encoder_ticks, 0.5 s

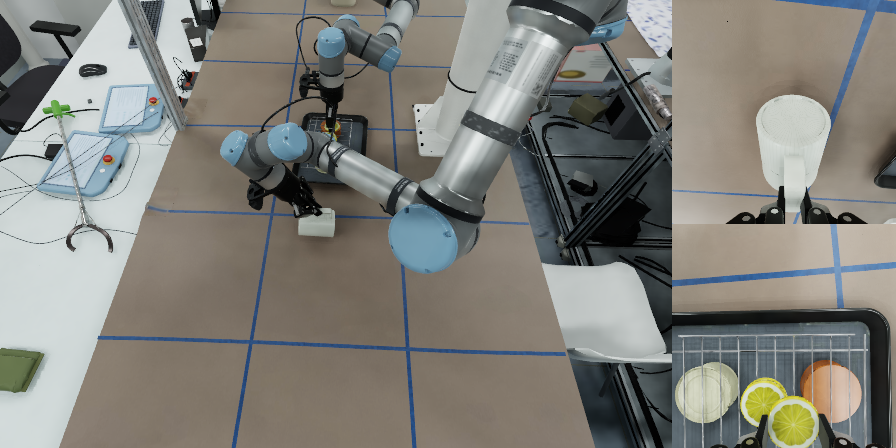R joints 26 -29 74 -93 108 76, 424 77 90, -1 0 -100, -8 -100 0, 50. L joints -58 -115 -88 -52 -146 -14, 451 460 120, -58 -4 -82, 8 -100 0, 17. Camera 374 1111 1008, 2 -56 -83, -100 -3 0
2341,1713,2890,989,3273,2909,50,1385,741,1045,1451,386,1891,17

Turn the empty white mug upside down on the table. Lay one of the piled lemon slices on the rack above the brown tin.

2321,1621,2967,1012,3255,2921,33,1546,1054,740,793,797,1328,0
